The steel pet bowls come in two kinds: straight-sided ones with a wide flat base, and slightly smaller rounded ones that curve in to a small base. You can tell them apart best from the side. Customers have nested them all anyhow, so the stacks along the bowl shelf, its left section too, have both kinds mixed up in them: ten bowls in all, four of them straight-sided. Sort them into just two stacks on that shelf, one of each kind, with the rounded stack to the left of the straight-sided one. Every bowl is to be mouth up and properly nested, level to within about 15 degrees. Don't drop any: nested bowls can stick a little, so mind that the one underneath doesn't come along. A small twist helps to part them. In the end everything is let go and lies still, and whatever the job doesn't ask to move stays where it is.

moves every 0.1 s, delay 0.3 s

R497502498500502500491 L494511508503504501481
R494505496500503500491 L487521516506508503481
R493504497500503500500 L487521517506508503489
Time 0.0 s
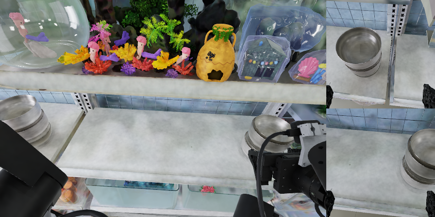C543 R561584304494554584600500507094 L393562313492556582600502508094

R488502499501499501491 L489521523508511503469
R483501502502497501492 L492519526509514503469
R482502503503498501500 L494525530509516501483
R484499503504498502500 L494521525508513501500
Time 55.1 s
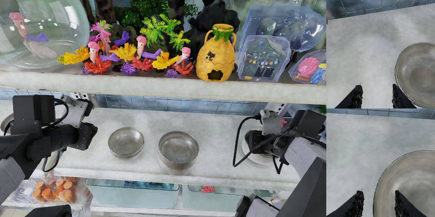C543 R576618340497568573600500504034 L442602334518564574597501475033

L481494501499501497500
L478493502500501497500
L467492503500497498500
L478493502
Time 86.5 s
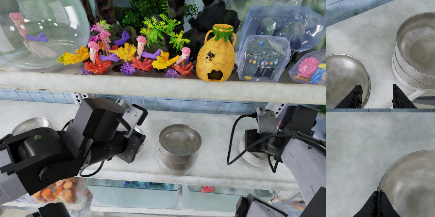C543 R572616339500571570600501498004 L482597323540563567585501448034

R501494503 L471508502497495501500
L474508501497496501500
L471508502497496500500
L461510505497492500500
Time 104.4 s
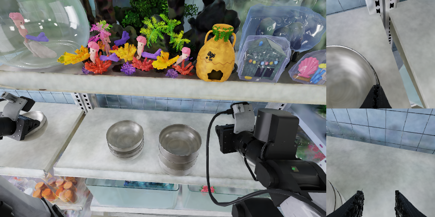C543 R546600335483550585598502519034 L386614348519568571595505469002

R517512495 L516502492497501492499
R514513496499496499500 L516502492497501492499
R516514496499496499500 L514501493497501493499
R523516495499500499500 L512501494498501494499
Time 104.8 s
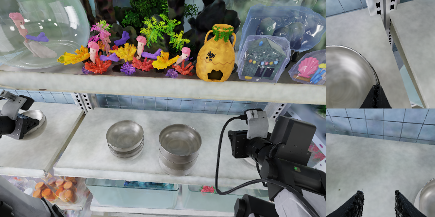C543 R557605333490552585599501511034 L386613348520568571595504469002

R518514497501498498500 L509501495498501496499
R511509499502496498500 L505502497
R510505500503496497500 L503502498
R508502501504496497500 L501502500
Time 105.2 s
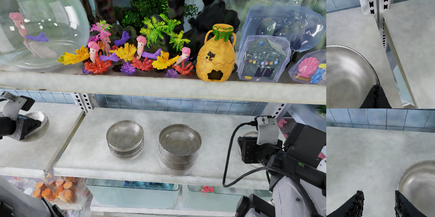C543 R565611331494556583600502506034 L389613347524568570595499468002

R506501502504496497500
R504500502504497498500
R504500502503497498500
R505500502503498498500
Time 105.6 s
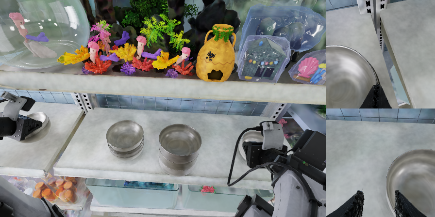C543 R569614330496558582600502504034 L390613346525568569595497468002

R505501502503498498500
R504500502503497499500
R502499502503497499500
R500497503504497499500
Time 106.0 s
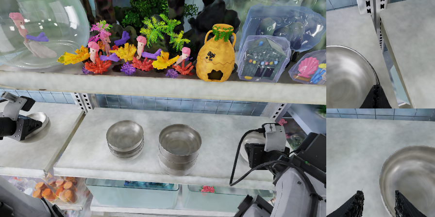C543 R572616329497558581600502503034 L390613346525568569595497468002

R498495504504496498500
R498494504504497498500
R498495503504497498500
R498495503504497498500
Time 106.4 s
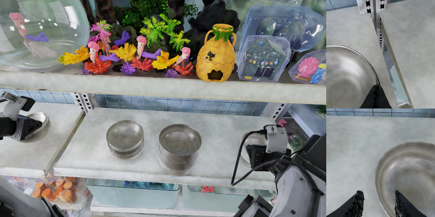C543 R573617329497559581600502502034 L390613346525568569595497468002

R498497502503497499500
R499498501
hold
hold
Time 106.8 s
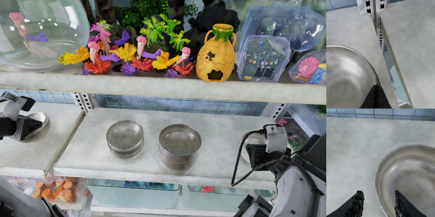C543 R573616329496557582600501504034 L390613346525568569595497468002

hold
hold
hold
R499505508 L500507500
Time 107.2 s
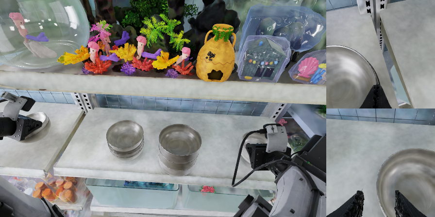C543 R572616330495556583600501506034 L390613346525568569595497468002

R497509517 L500513500500500502499
R497514521 L500519500500500503499
R502516520499504500500 L498521500499499504499
R509514516500507499500 L495520501499499504499
R511512513501507498500 L494519502498499504499
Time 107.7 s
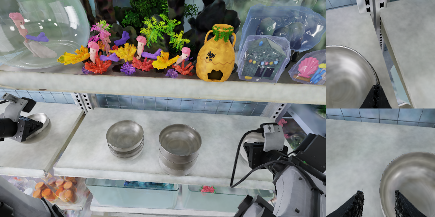C543 R570617332492555583600501510034 L391615346525568569595498468002

R510510511501506497500 L495518502498499503499
R509508510502505497500 L496517502499499501499
R508503508502504497500 L498515501502500498499
R507501505501504498500 L499513500504501496499
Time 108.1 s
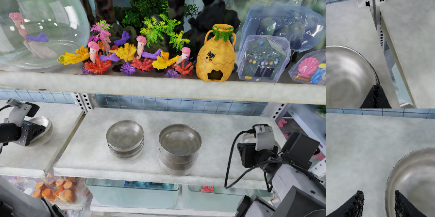C543 R569624336491557581600503509034 L390619345523568570595500468002

R505500503500504499500 L502511498507504493499
R504501502499504500500 L503509496510505491499
R503502501498504500500 L503509495512506490499
R502503501498503500500 L504508495512506489499
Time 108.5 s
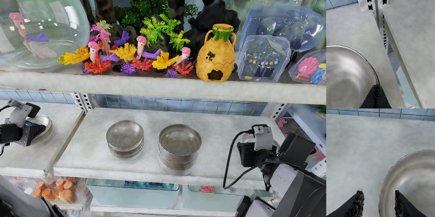C543 R571625338493555583600501508034 L390620347523565573594504466002

R502502500499503500500 L506507495510507489499
R503502500 L507506494509507489499
R502501500 L506504494506506490499
L504501494503505490499
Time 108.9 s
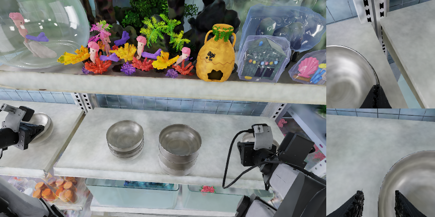C543 R571625338494556583600500507034 L389619347531552579592505461002

L504498494500503490499
L504495494499502490499
L504490494499501491499
L502486496499500492499
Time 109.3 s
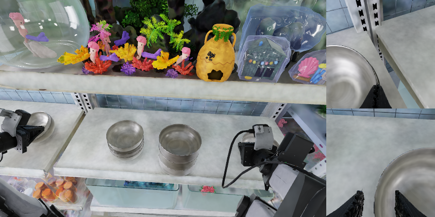C543 R572626338496556583600501504034 L389619346537544582590505456002

L501486497500500494499
L500484498500500495499
L500482498500500496499
L500480499500500497499
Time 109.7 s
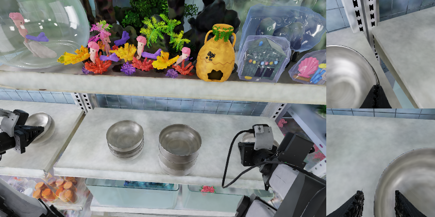C543 R572625338496556583600501504034 L390619345540544580589501455002

L500479499
L500478498
L500478499
L499480499
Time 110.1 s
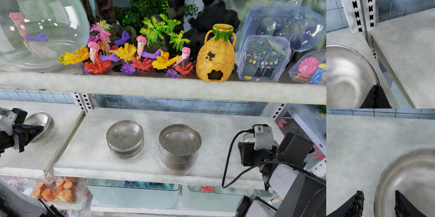C543 R572626338496556583600501504034 L390617345541544580589499455002

L499482499
L500484499
L500485499
L499485499
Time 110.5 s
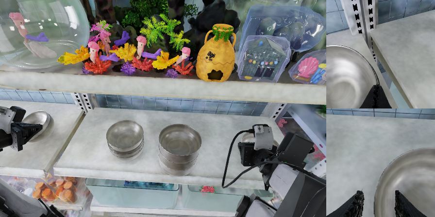C543 R572626338496556583600501504034 L390615345541544579589498455002

L499485499
L499486499
L500490499
L501495499
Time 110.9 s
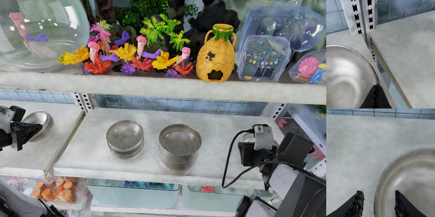C543 R572626338496556583600501504034 L390615345542544579589497455002

hold
hold
hold
hold
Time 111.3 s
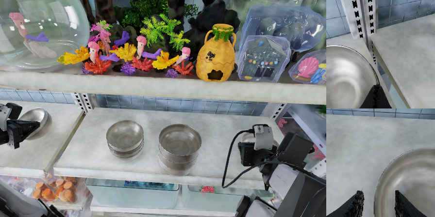C543 R572626338496556583600501504034 L390612345542543580589498455002

hold
R499500500500500500466 L499504501497500503499
R499500500500499500466 L499508501495500506499
R499500500500500500487 L499510501492499509499
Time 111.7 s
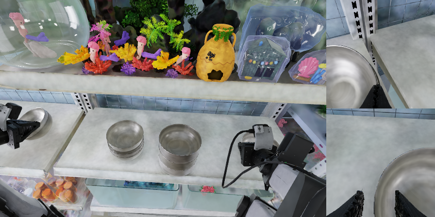C543 R572626338496556583600501504034 L390611345542543580589497455002

R500502498 L500513501490499512499
R500501498 L500514501490499512499
R500502498 L501516501489499511499
R500495498 L501519501489499510499
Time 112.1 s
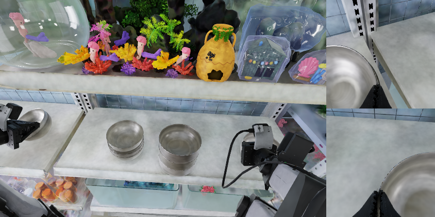C543 R572625338496555583600500505005 L389612344540546579589499455002

R500488498 L500520500489498510499
R493478496499497500496 L500520500490498510499
R489469495501494498496 L500521500490497510499
R481461494503490495496 L500523500492497509499
